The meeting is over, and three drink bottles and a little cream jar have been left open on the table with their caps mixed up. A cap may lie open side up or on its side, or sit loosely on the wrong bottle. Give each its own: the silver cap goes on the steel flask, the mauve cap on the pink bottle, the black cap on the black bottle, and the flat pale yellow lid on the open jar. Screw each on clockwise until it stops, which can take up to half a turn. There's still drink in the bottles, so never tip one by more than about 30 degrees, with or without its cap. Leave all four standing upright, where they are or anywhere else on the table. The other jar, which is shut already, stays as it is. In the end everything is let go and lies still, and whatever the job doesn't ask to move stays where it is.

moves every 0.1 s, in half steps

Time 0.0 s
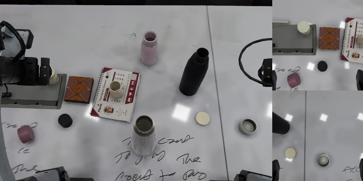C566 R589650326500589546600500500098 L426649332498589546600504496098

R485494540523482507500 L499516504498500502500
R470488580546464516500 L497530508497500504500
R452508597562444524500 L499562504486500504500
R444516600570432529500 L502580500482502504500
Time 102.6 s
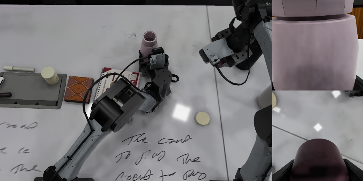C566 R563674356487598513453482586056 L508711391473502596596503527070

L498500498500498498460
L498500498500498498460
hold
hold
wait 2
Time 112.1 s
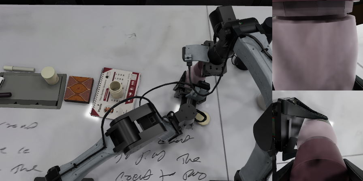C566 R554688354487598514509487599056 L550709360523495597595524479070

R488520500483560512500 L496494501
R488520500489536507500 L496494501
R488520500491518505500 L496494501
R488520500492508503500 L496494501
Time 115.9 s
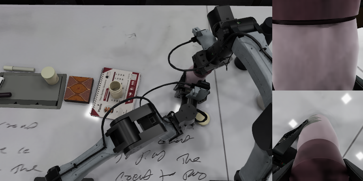C566 R551688352486598511593510536056 L550707360522493597596521480070

R492510503471650524500 L500504500
R492508503471654526500 L500504502
R493508505471656526500
R493508505473650526500
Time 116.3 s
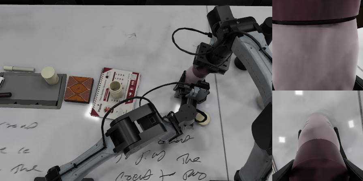C566 R549688352484598511591519464056 L550708360521493597596521481070

R495508505473646526500 L502504502
R495508507480612521500 L502504502
R495508507484580516500 L502504500
R495506509489556511500 L498506500499496508490
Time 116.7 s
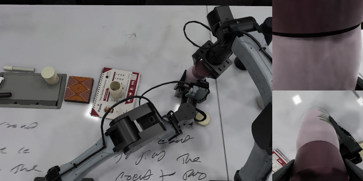C566 R548688352482598510568519429058 L550707360524492597596517477070

R495506511493542509508 L496506499500494512490
R498506512495534507500 L496508499500494512490
R498506512497528506500 L496508499500494512490
R498508512497524504514 L498508498499496510490
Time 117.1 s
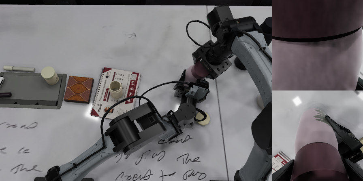C566 R548688352481598509559519421061 L549706361522492597596519480070

R497506510499520504506 L501508496499498510490
R499502510500512502500 L505512495
R499488508506502501500 L500532502494504499490
R497486508506498501500 L502532504494504497490
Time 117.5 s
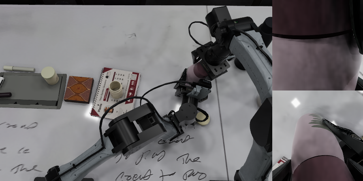C566 R548691353481598508551516415066 L550704360520491598596523482070

R499486506506496501500 L502532502494504499490
R499486506506494501500 L502530502494504499490
R503474494502494500500 L502530502496504501490
R510460483498494498500 L502528502496504502490
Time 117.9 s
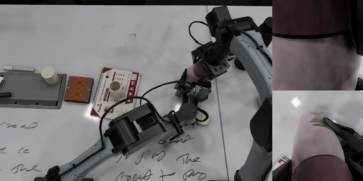C566 R548690353481598507550516415065 L550703360521491597596520481070

R511442491502494498505 L500530502497502504490
R510432501508496499505 L496534502495500507490
R510450503508496499500 L494534503495498509490
R510472501506496499500 L494534503495498511490
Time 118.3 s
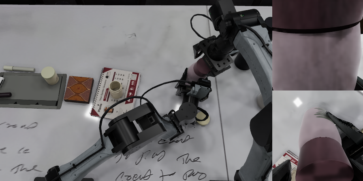C566 R548682353480598509551518416069 L551703360522490597596517480070

R508486499 L496534501495498511490
R508488499 L496532501495498511490
R508488501504496498500 L496526501497498508490
R508488501504496498500 L496516501499498506490
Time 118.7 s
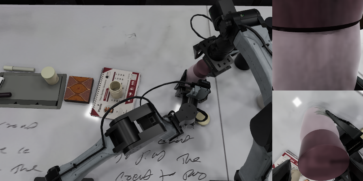C566 R548682352481598508551517416070 L550706360522493597596520480070

R506486501 L496506499
R506488503
R506492499 L496490499
R507498493 L496482501503500492490
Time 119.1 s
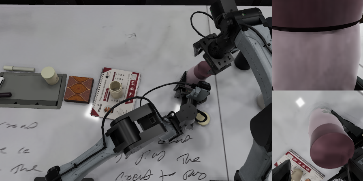C566 R548681354480597512553521418070 L550709360523495597595525479070

R505500491 L496480501503500492490
R505500491 L498480500503500492490
R505500491 L498480500503500492490
R505500493 L498480500503500492490
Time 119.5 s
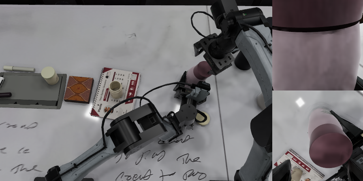C566 R548680353480597511553521418070 L550709360523495597595524479070

R503502496 L498482500503500494490
R504504498 L498484500
R502504498 L500486502
L500490502
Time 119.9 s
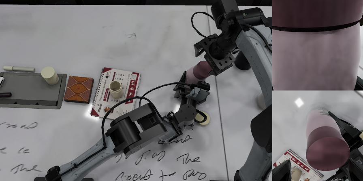C566 R548680353480597511553520417070 L550708360523493597595523479070

L500490502
L500490502
R513478474490496499500 L485466492504506487490
R523454447482490498500 L470440484509510479490
R539412471505472495500 L449432478506516483490
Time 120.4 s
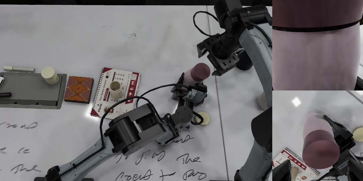C566 R551676350481598508555517418070 L547708357526493596595522476070

R546388500530456496500 L443424479502520488490
R546402496539434491500 L485440528498518482490
R542422481538418485500 L534460576494516472490
R527458487533408478500 L582512606485514492490
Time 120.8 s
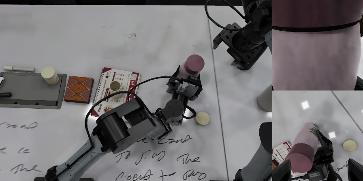C566 R559661348481596522575528440070 L545695362531488594595510470070

R513486508531404474500 L603570610472514520490
R504518530528408470500 L598590592463516523490
R499532542530412470500 L586582576457516513490
R499538520520432479500 L552562548468512500490
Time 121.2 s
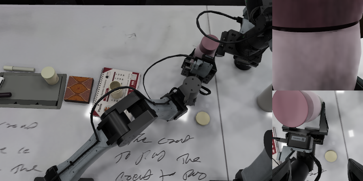C566 R562664347484596523596521480070 L559695376538497593592506462070

R498532496510450487500 L526540531483506490490
R497514494507470493500 L506554519491500493490
R496502502506484497500 L502576516494498499490
R494496513508490501500 L500586514495498505490
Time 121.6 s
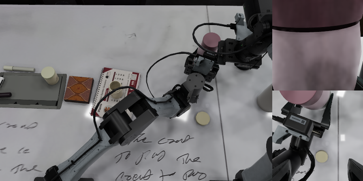C566 R563667345485597521598517495070 L562699377540500592592501460070

R494498513506494501500 L498582512495498505490
R494498513506496501500 L498558512
R493498511 L498538512
R495500509 L498530514
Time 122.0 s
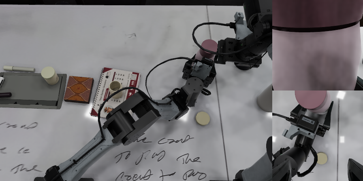C566 R563667346485596523599517497070 L562708377540504592592503460070

R495500507 L498528514
R496500502 L496534513502496498490
L496538513500496500490
L496532513
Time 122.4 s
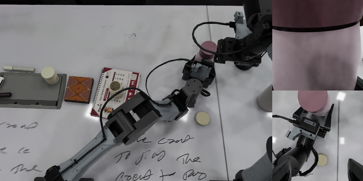C566 R562667347485596524599517497070 L562710377540504592592502460070

L496524513
L496518513
L496516513
L494516513
L494516513
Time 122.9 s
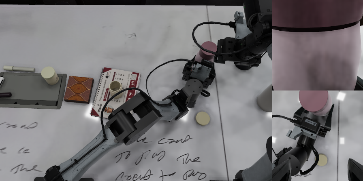C566 R562667347485596524599517497070 L562711378540503592592502460070

L493516511
L493516509
L495516505
L496516502
